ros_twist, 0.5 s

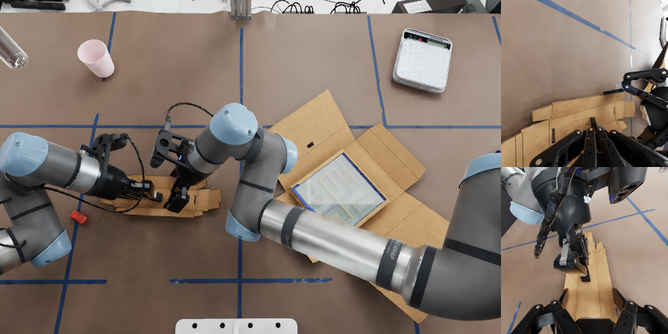R 409 167 25, -19 55 -81, 96 -5 -26, 88. L 397 200 16, -4 -58 -82, -5 -81 58, 0. Camera 189 -20 792, 35 -1 -94, -1 -100 1

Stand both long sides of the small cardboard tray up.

right_twist: {linear: {x: -0.025, y: 0.001, z: -0.001}, angular: {x: 0.00, y: -0.16, z: 0.00}}
right_gripper: {position: 0.088}
left_twist: {linear: {x: 0.000, y: 0.000, z: 0.000}, angular: {x: 0.00, y: 0.00, z: 0.00}}
left_gripper: {position: 0.000}
